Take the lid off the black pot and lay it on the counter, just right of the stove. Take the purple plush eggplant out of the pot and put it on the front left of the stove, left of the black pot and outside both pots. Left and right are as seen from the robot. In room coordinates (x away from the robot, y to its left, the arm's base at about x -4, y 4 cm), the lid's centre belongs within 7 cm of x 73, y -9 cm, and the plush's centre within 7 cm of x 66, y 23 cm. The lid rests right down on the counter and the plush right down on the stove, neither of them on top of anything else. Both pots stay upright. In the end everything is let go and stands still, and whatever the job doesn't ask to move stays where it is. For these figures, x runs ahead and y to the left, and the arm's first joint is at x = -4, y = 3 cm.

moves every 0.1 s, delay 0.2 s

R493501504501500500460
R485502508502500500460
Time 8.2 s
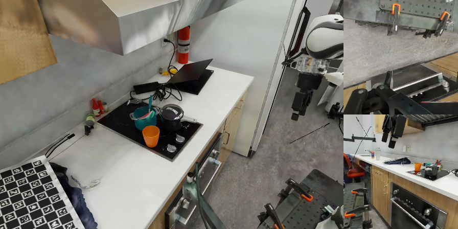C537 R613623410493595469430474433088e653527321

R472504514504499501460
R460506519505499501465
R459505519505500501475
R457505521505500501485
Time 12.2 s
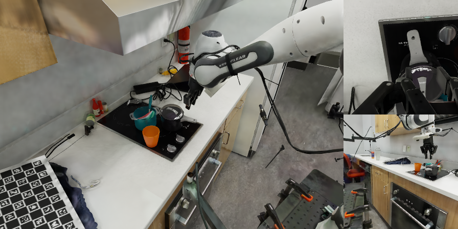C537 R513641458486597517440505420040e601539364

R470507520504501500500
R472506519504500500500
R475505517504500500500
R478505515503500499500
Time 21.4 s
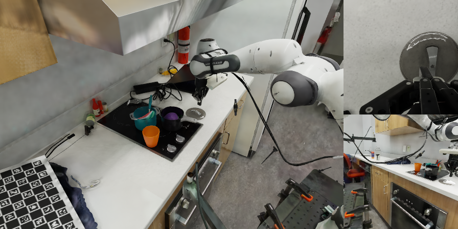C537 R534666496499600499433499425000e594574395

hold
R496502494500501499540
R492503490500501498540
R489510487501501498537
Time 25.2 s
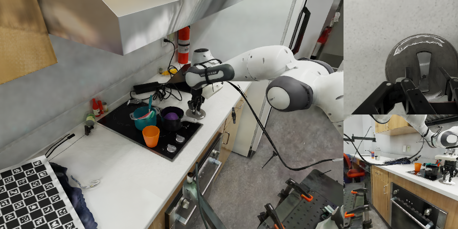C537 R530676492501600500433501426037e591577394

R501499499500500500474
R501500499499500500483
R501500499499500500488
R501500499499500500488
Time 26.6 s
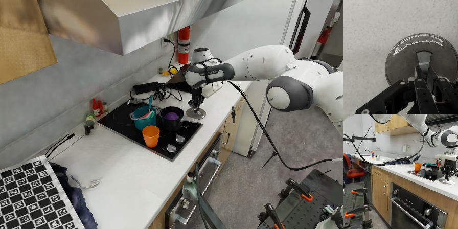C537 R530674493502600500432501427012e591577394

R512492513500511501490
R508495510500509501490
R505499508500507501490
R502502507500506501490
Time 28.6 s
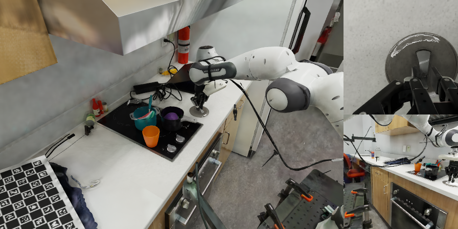C537 R535675498500600499423500437031e593580396

hold
hold
hold
hold
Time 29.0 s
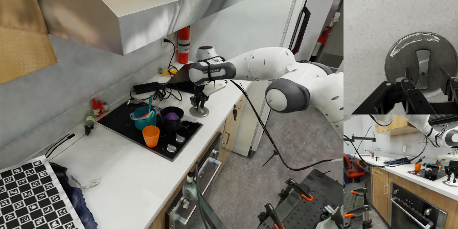C537 R535675498500600500423500436040e592580396

hold
hold
hold
hold
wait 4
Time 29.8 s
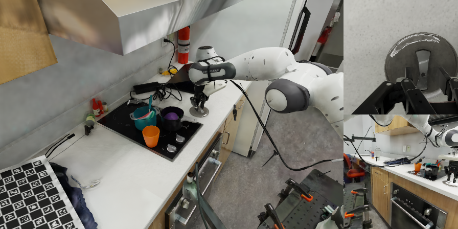C537 R535675498501600499423500436040e592580396

R500491500
R500483500
R492468494500503500500
R485456486500506500500
R476454477500511500532
R471457471500515500532
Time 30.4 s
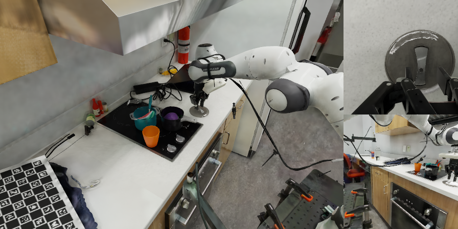C537 R533670498501600500423500436040e592579395

R471466469499517500529
R471475468499517500520
R472481467499517500510
R471483466499517500500
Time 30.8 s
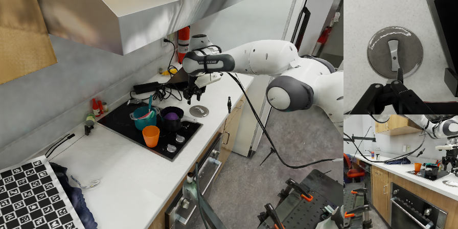C537 R523659491500600500416500446071e589575391

R481488473499513500500
R480488472499513500500
R478489471499515500500
R475489468498516500500
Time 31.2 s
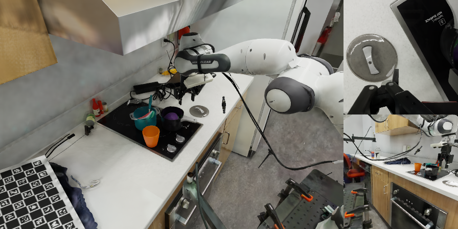C537 R514655483501600501410501456072e585573387

R480490473498513500500
R481491475499512501500
R483492480499512501500
R485492481499512501500
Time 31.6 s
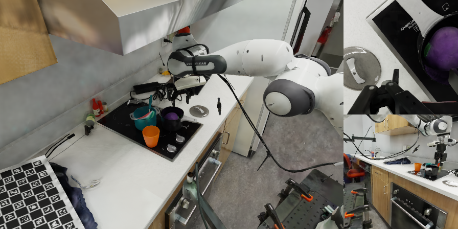C537 R506654475501600500406501466072e583573384

R487493483499510500500
R489493485499509500500
R492494488499508500500
R494495491499507501500
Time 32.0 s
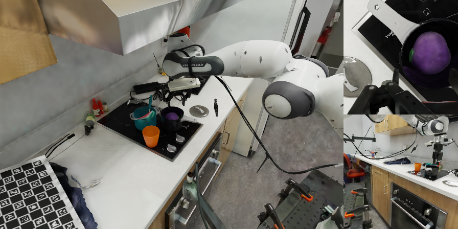C537 R501653471501600500404501473072e581572383

R495496492499506501500
R495497492499506501500
R494497492500506500500
R493496491500507500500
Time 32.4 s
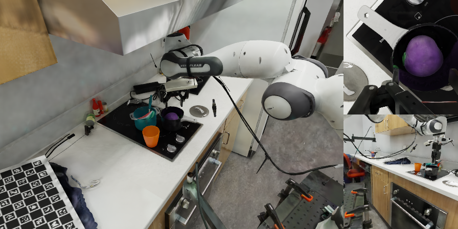C537 R499652469500600499403500477072e580572382

R495497492500506500500
R497497495499505500500
R500498497499504500500
R501498499499504500500
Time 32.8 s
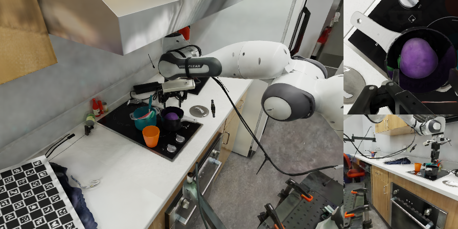C537 R496652467501600500402501479072e579572381

R501499499500504501500
R500500499500503501500
hold
hold
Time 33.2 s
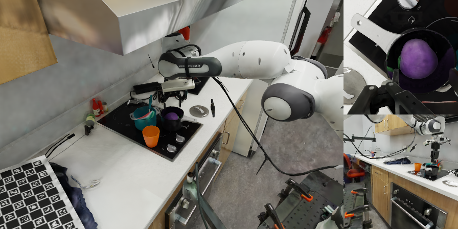C537 R497651467501600499402501481072e579572381

hold
hold
hold
hold
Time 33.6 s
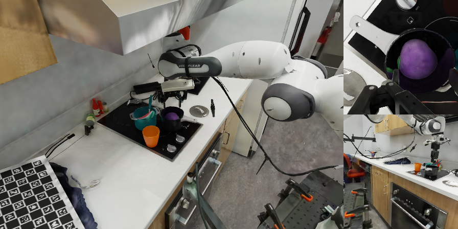C537 R497652467500600499402500482072e579572381

R501499499
R501498498
R501497498
R501497498
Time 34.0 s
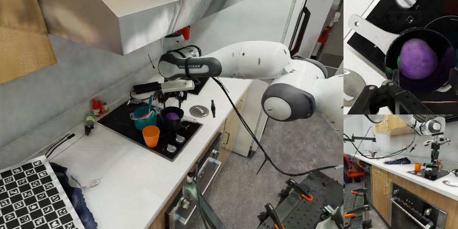C537 R497652467500600500402500482072e579572381

R500498498
hold
hold
hold
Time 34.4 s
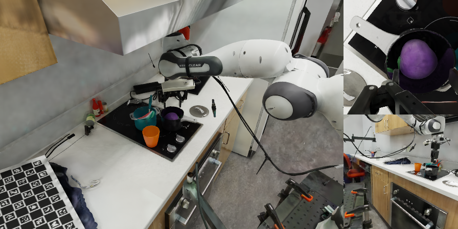C537 R497651466500600499402500482072e580571380

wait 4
R500507501500502500500
R500513501500504500500
R500522501500506500500
R499528501500507500500
R499531501500506500500
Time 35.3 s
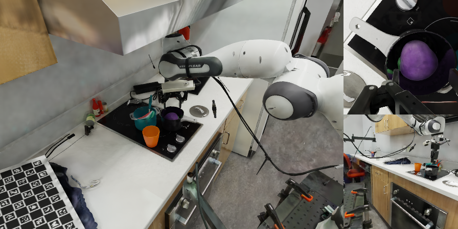C537 R497653466500600499401500484072e580571380

R498530501500504500500
R497523501
R497519502
R496516502
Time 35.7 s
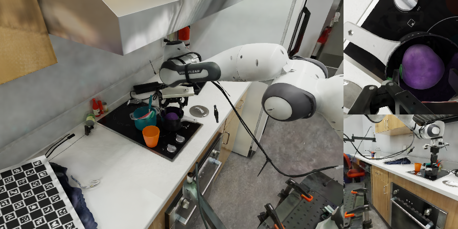C537 R498661466500600499401500487072e579572380

R496515502
R496515502
R496515502
R496515501
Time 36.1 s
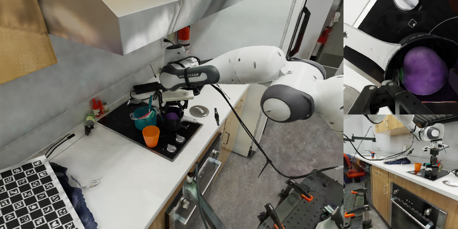C537 R498664466500600499401500488072e579573381

R496515501
R496514501
R496511502
R496508502
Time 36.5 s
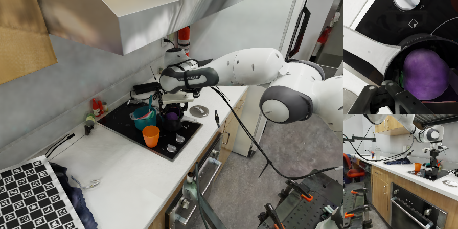C537 R498667466500600499401500488072e578574381

R496506502
R496505502
R496505502
R496505502
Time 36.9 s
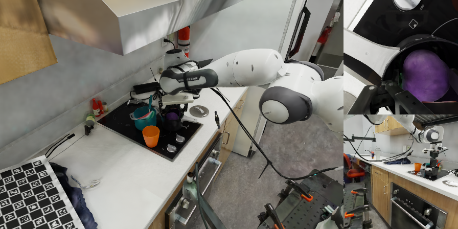C537 R498668466500600499401500488072e578575381

R496504502
R496502502
R497500502
R498499502
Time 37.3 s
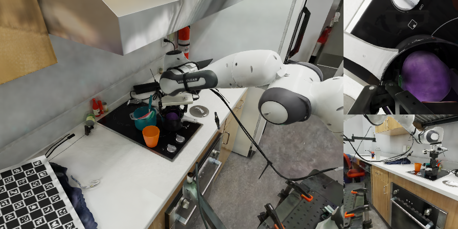C537 R497669466500600499401500489072e578576381

R499498501
hold
hold
R502499499
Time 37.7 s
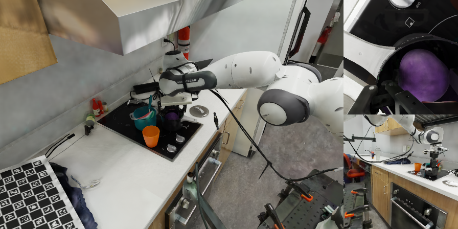C537 R496669467499600500401499489072e578576381

R503500499
R503500499
R503500499
R502500499
R502500500
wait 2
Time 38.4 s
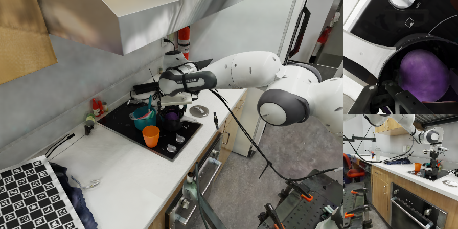C537 R497669466500600499401500489072e578576381

hold
hold
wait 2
R500499499500500500460
R500499499500500500460
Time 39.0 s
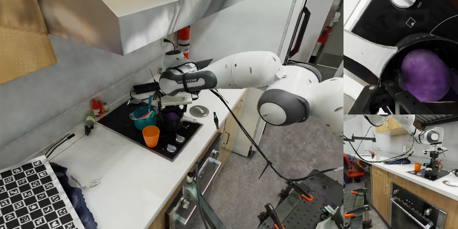C537 R497669467500600499401500489070e578576381

R500499499500500500460
R500499499500500500460
R500499499500500500460
R500499499500500500460
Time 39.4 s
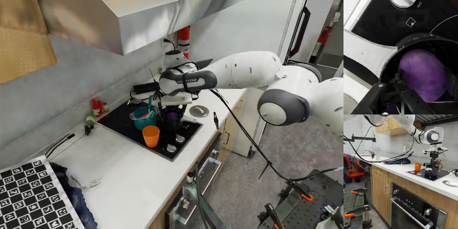C537 R497669467500600499401500489055e578576381

R500499499500500500460
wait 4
R500491499
R500482499
R500464499
R501449500
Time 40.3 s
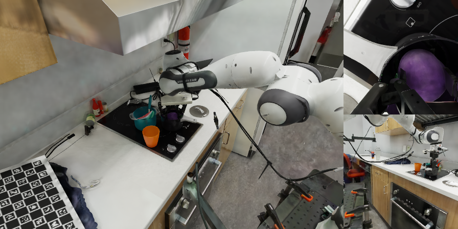C537 R497668467500600499401500489054e578576381

R500441491500504499490
R500439482500508499490
R499456476501515499490
R499473472501520499490
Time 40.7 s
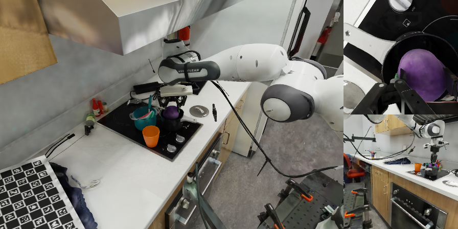C537 R496653465499600498400499492054e579571379

R501489468500523498490
R503499465500525498490
R502502463500526499490
R501502461501527500490
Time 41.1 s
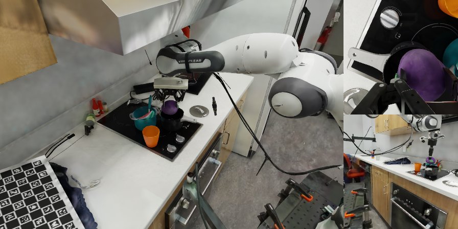C537 R494645457500600498401500513054e580564374

R501504460501527500490
R501506460501527501490
R502515466501523501490
R502524472501519501490
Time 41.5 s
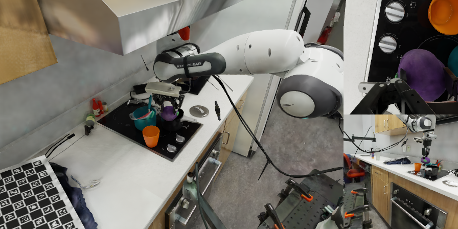C537 R492646444501600498409501541054e579558367

R503534483501514501490
R503539492501509501490
R502535499501506501490
R500532503501504501490
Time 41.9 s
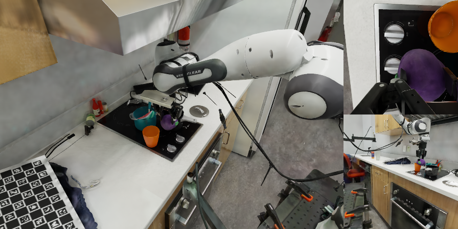C537 R492653438501600498415502552053e579556363

R497528504502503501490
R495524505502502502490
R494521505
R495516504
